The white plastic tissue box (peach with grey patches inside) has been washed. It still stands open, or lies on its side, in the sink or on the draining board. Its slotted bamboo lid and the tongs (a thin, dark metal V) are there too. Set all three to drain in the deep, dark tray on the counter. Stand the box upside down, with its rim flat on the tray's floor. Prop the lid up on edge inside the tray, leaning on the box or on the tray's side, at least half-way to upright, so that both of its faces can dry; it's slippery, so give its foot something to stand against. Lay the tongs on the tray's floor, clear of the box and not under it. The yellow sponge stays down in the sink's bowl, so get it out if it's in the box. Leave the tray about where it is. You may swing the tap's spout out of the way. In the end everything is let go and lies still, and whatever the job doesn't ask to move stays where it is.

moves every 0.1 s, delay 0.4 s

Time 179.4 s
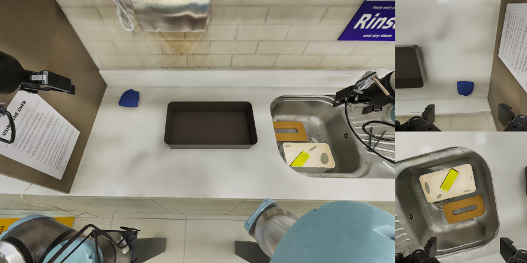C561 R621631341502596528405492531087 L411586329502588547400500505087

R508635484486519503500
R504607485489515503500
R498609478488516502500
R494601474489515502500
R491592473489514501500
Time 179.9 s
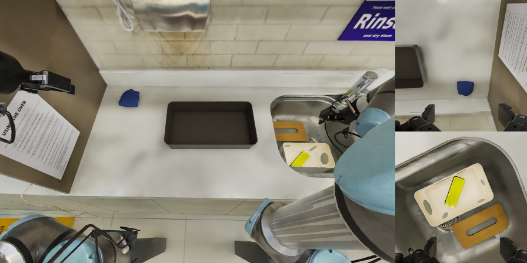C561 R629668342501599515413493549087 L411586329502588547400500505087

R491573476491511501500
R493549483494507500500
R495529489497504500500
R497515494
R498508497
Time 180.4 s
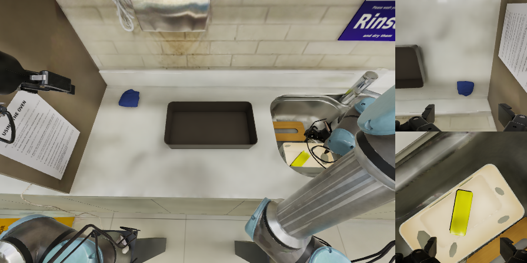C561 R628699335500600503422498563087 L411586329502588547400500505087

R499504498
R499502499
hold
hold
hold
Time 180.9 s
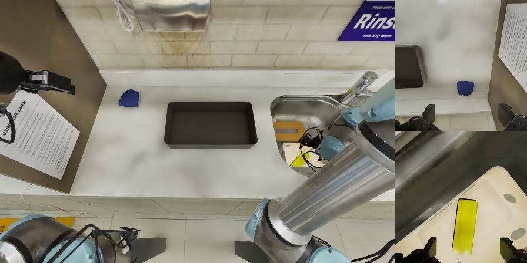C561 R627706333500600500425500566087 L411586329502588547400500505087

hold
R500504500500501500470
R501509500500501500470
R501514500500501500470
R501519500
R502522500500501500482
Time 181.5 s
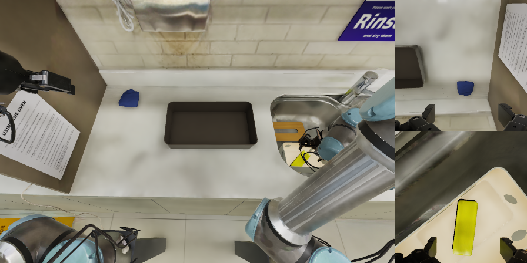C561 R627707332500600500425500566087 L411586329502588547400500505087

R502523500
R502523500
R501521500
R501520500
R501518500
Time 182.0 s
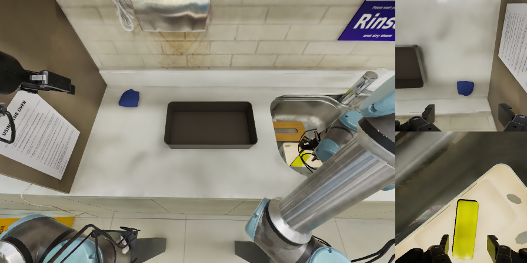C561 R627712333500600500425500566057 L411586329502588547400500505087

R501517500
R501514500
R501513501
R502512501
R502511501
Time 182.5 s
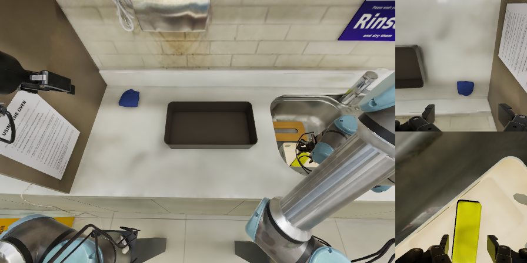C561 R627718332500600500426500567057 L411586329502588547400500505087

R502510501
R501509501
R501508501
R501507501
R501506501
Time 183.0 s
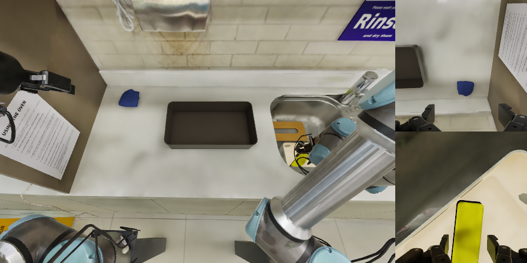C561 R627722332500600500426500567057 L411586329502588547400500505087

R501505501
R501505501
R501505501
R501504501
R501503501
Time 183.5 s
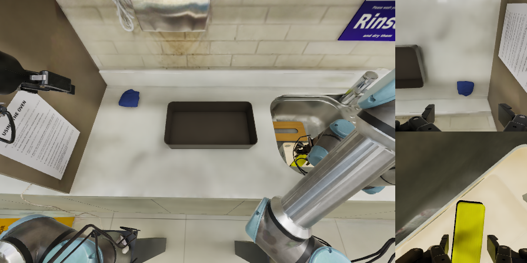C561 R627724332500600500426500567057 L411586329502588547400500505087

R501503501
R501503501
R501503501
R501503500
R501504500
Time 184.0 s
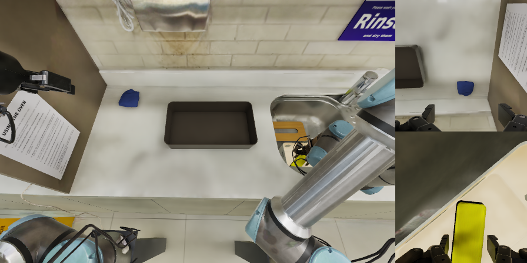C561 R627726332500600500426500567057 L411586329502588547400500505087

R501504500
R501504500
R501503501
R501502501
hold
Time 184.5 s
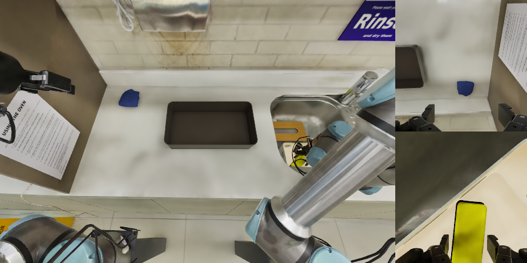C561 R627727332500600500426500567057 L411586329502588547400500505087

hold
hold
hold
R500499500500500500460
R500499500500500500460
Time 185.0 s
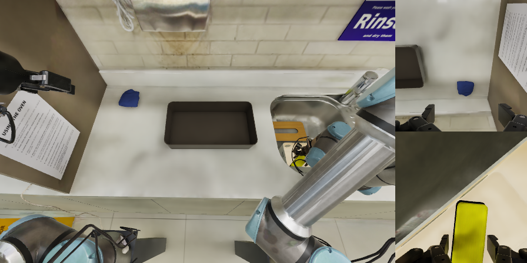C561 R627728332500600500426500567057 L411586329502588547400500505087

R500499500500500500460
hold
R500499500500500500460
R500499500500500500466
R500500500500500500466
R500500500500500500466
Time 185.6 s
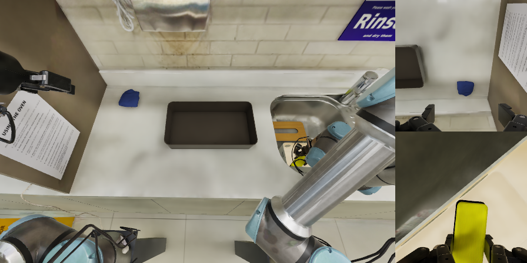C561 R627728332500600500426500567034 L411586329502588547400500505087

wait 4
R500497500
R500495500
R500489500
R500484500
R500483499
R500480499
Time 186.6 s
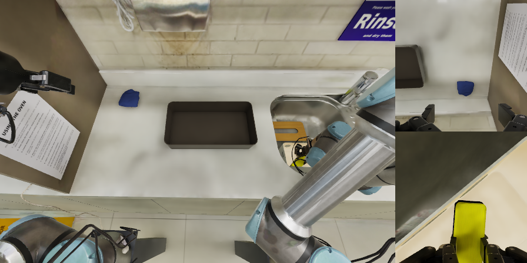C561 R627727333500600500426500567034 L411586329502588547400500505087

R500479499
R500477499
R500476500
R500476500
R500476500
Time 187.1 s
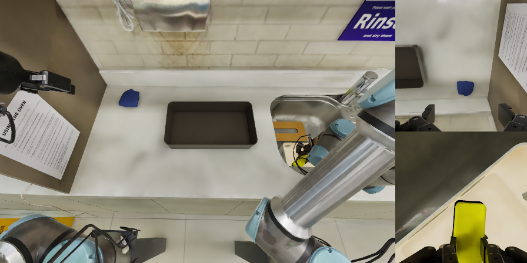C561 R627722333500600500426500567033 L411586329502588547400500505087

R499476499
R499476499
R499476499
R499476499
R499476499
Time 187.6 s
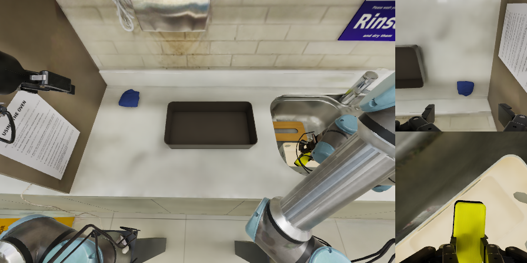C561 R628714333500600500426500567033 L411586329502588547400500505087

R500476500
R500475500
R500475500
R500477500
R500481500
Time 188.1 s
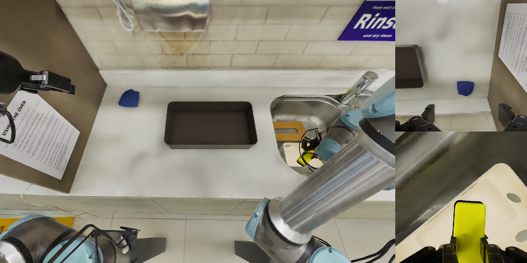C561 R627708332500600500426500567033 L411586329502588547400500505087

R500484500
R500489500
R500493501
R501496501
R501498501
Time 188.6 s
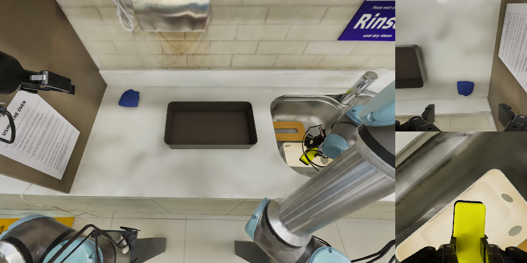C561 R627701332500600500426500567033 L411586329502588547400500505087

R500499500
R500499500
hold
hold
hold
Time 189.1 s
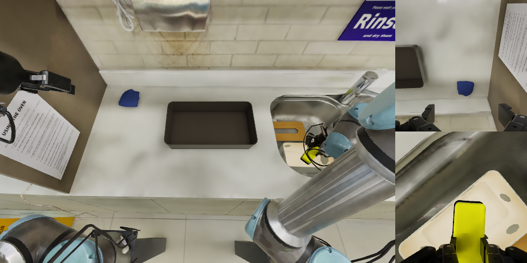C561 R627699332500600500426500567033 L411586329502588547400500505087

hold
R504500504500498500490
R514500516500492500490
R528500534500483500490
R543502552499473500490
R555503568499464500490
R563505579499458500490
R565506583500455500490
R561507580500456500490
R553508570500461500490
R540507554500470500490
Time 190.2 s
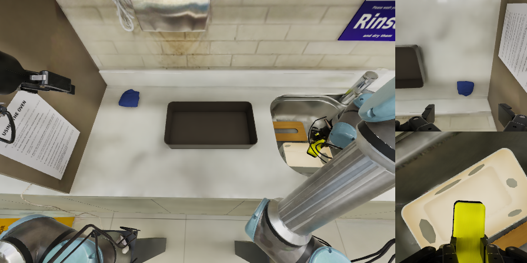C561 R639699346500600500412500547033 L411586329502588547400500505087

R526506536500480501490
R515505521500488501490
R507503511500494501490
R503503505500497500490
R501502502
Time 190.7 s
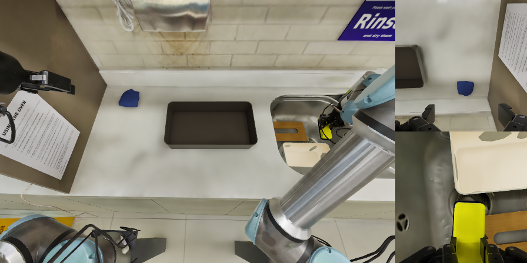C561 R655701367500600500400500509033 L411586329502588547400500505087

R500502501
hold
hold
hold
hold
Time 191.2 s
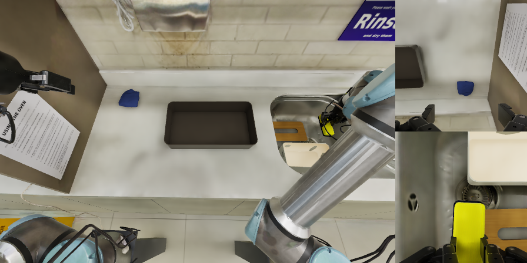C561 R657701370500600500400500504033 L411586329502588547400500505087

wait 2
R500504500
R500508500
R500514501
R500519502
R500522502
R500523502
R500523503
R500523503
R500524503
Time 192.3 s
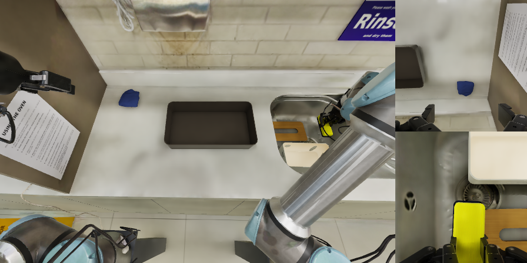C561 R657706370500600500400500504033 L411586329502588547400500505087

R500524503
R500519502
R501518502
R501517501
R501517501
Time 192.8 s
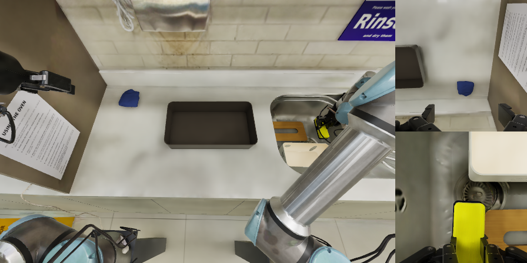C561 R657712371500600500400500504033 L411586329502588547400500505087

R500517501
R500516501
R500514501
R500512501
R500511501
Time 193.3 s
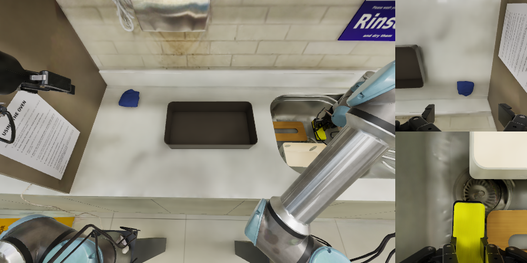C561 R657718371500600500400500504033 L411586329502588547400500505087

R500510500
R500510500
R501509500
R501508500
R501507500
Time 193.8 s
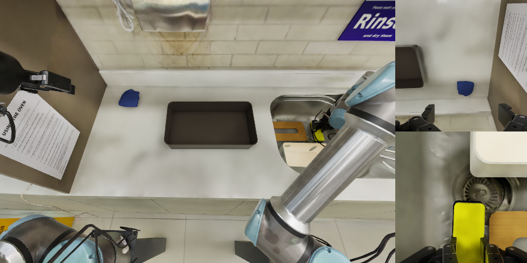C561 R657722371500600500400500504033 L411586329502588547400500505087

R501506500
R501506500
R501505500
R501505500
R501504500
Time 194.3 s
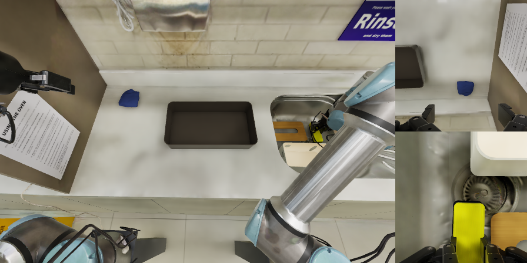C561 R657724371500600500400500504033 L411586329502588547400500505087

R501503500
R501503500
R500503500
R500504500
R500504500
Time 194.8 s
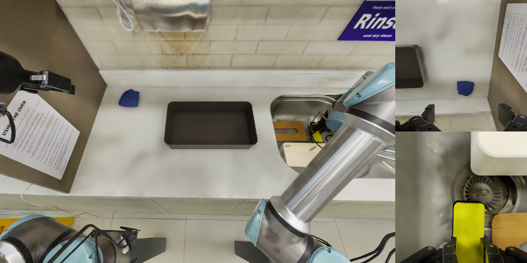C561 R657726371500600500400500504033 L411586329502588547400500505087

R500504500
R501504500
R501504501
R501503501
hold
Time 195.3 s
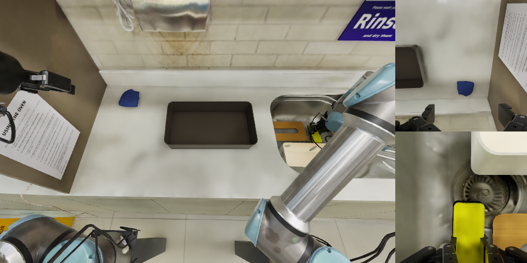C561 R657727371500600500400500504033 L411586329502588547400500505087

hold
hold
hold
hold
R500499500500500500522
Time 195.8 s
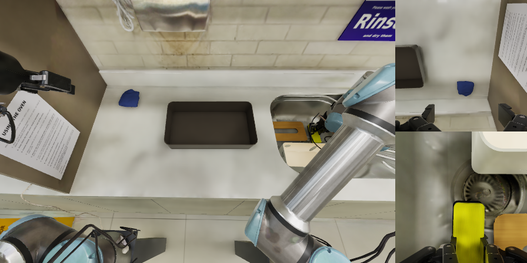C561 R657728371500600500400500504033 L411586329502588547400500505087

R500499499500500500522
R500499499500500500522
R500499499500500500522
R500499499500500500520
hold
R500497500
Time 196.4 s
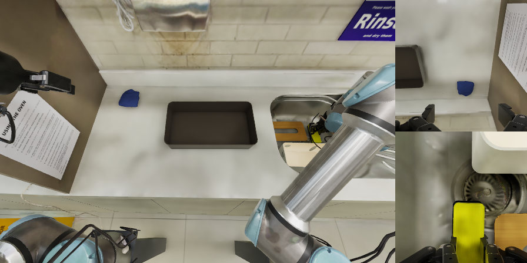C561 R657728371500600500400500504034 L411586329502588547400500505087

R499495501
R499490501
R499485501
R499485501
R498482500
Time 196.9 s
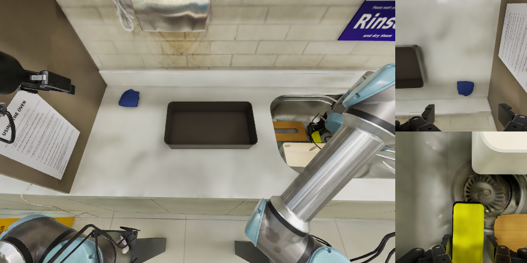C561 R657728371500600500400500504054 L411586329502588547400500505087

R498481500499500500500
R498479499
R498482499
R498482497498500500500
R498481495497500500500
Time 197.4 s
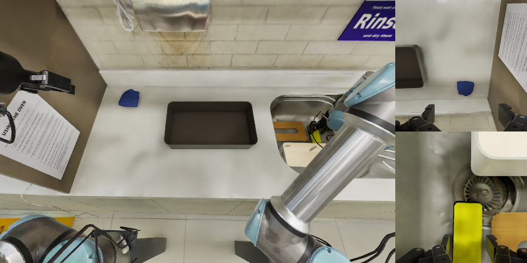C561 R657723371500600500400500504054 L411586329502588547400500505087

R498480494496500500500
R498481494496500500500
R499481492495500500500
R500480491494500500500
R500480489493500500500
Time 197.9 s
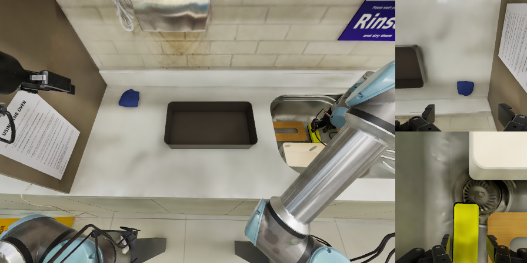C561 R656717370500600498400500504054 L411586329502588547400500505087

R500479487492500500500
R500483490493500500500
R500483489493500500500
R500484488493500500500
R500483486492500500500
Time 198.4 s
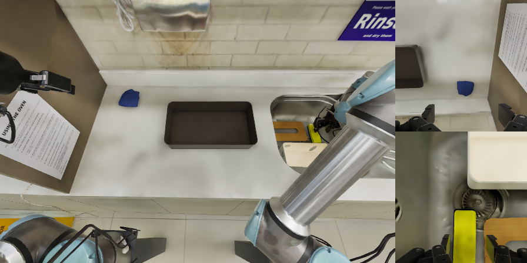C561 R656712367500600492400500504054 L411586329502588547400500505087

R499482485492500500500
R500485488493500500500
R499487486493500500500
R499488484492500500500
R499489482492500500500
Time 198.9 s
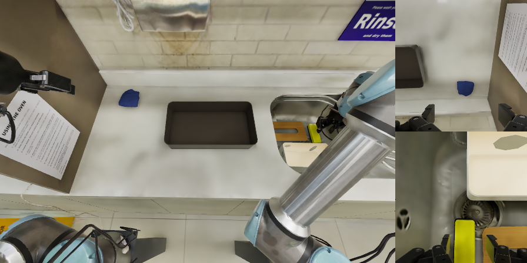C561 R656707363499599484400500504054 L411586329502588547400500505087

R499489480491500500500
R499492485493500500500
R499494485493500500500
R499495485494500500500
R499496485494500500500
